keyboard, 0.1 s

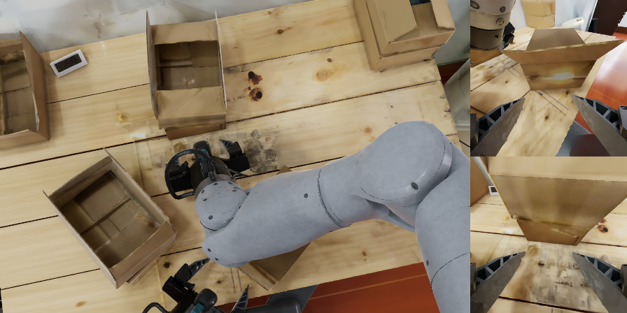R -64 1038 269, -21 71 67, 95 0 30, 78. L -17 1040 40, 47 61 64, 81 0 -59, 78. Camera 1071, 0 97 24, 100 0 0

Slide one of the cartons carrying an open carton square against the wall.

R> a1 f2
